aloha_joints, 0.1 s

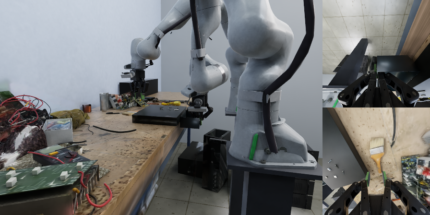R joints 30 27 -22 -115 19 137 -73, 588 -226 92, -3 6 -100, 94 -35 -5, 44. L joints -28 26 -34 -153 -24 191 -125, 202 -81 -2, -1 -30 -96, 100 3 -2, 3. Camera 98 987 275, 27 -94 -19, -96 -28 0
[-0.493, 0.459, -0.601, -2.667, -0.422, 3.336, -2.177, 0.03, 0.519, 0.464, -0.378, -2.008, 0.326, 2.391, -1.270, 0.51]

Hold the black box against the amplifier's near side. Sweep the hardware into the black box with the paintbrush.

[-0.488, 0.461, -0.601, -2.661, -0.420, 3.343, -2.176, 0.00, 0.393, 0.510, -0.257, -2.056, 0.449, 2.554, -1.551, 0.50]
